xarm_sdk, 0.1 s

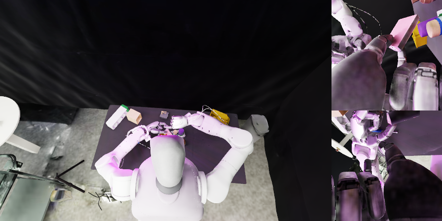R 413 14 247, 24 63 -74, 15 -78 -61, 34, tips -46 -74 199, -44 -117 199, -25 -78 97, -4 -80 91, 14 -84 82. L 424 23 146, -32 -94 -14, 90 -26 -34, 19, tips -41 88 191, -41 117 192, -22 83 95, -3 85 90, 15 90 78. Camera -93 -1 1357, 50 3 -87, 4 -100 -1
right.set_servo_cartesian([413.0, 13.8, 246.7, -140.7, -16.2, -2.1])
right.set_gripper_position(298)
right.move_thumb(-45.8, -73.7, 198.8)
right.move_index(-44.0, -116.6, 198.9)
right.move_middle(-25.4, -78.4, 96.9)
right.move_ring(-4.4, -80.0, 90.5)
right.move_little(14.1, -84.4, 81.8)
left.set_servo_cartesian([423.6, 22.6, 146.5, -112.7, 68.4, 139.7])
left.set_gripper_position(166)
left.move_thumb(-40.6, 87.8, 191.0)
left.move_index(-40.9, 117.2, 192.3)
left.move_middle(-22.2, 83.3, 95.4)
left.move_ring(-3.1, 84.9, 89.6)
left.move_little(15.3, 90.0, 78.1)

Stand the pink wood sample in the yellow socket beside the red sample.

right.set_servo_cartesian([413.1, 13.9, 246.9, -140.6, -16.1, -2.2])
right.set_gripper_position(323)
right.move_thumb(-45.4, -74.5, 198.6)
right.move_ring(-4.4, -79.9, 90.6)
right.move_little(14.0, -84.6, 81.7)
left.set_servo_cartesian([421.4, 23.5, 139.8, -147.9, 66.1, 101.0])
left.set_gripper_position(6)
left.move_thumb(-40.7, 87.6, 191.1)
